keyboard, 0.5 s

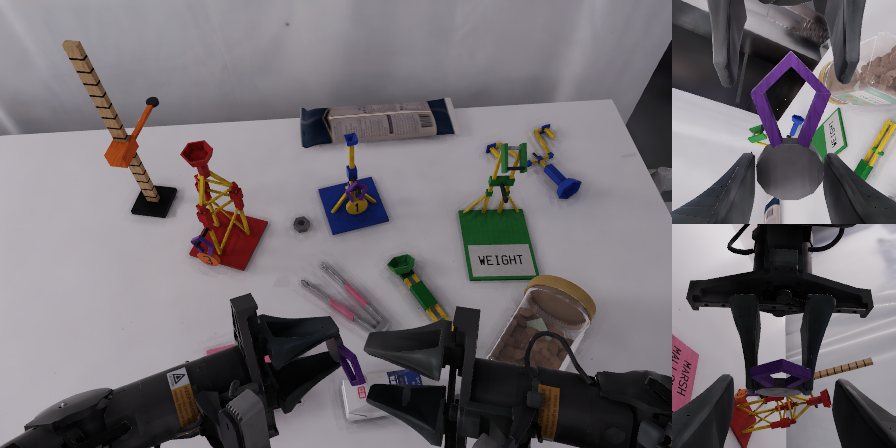R 20 464 163, -95 15 26, -3 -90 44, 53. L -31 483 195, 89 18 41, 2 90 -44, 33. Camera 707, -3 82 58, 100 4 0

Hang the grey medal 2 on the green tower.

R> a11 f4 w4 L> x6
